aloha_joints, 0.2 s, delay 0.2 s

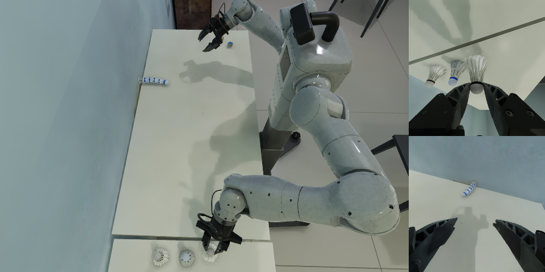R joints -111 -66 137 -114 -2 38 69, 361 -408 132, 75 30 -59, 38 -93 2, 79. L joints 65 17 -31 -119 31 22 -56, 281 554 99, 22 54 -81, -95 30 -6, 24. Camera 300 618 982, 3 -49 -87, -100 -5 0
[1.129, 0.301, -0.544, -2.081, 0.542, 0.377, -0.981, 0.31, -1.929, -1.159, 2.398, -1.998, -0.037, 0.663, 1.212, 1.00]

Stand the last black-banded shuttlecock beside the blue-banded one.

[1.206, 0.238, -0.501, -2.028, 0.643, 0.434, -0.963, 0.28, -1.929, -1.159, 2.398, -1.998, -0.037, 0.663, 1.212, 1.00]
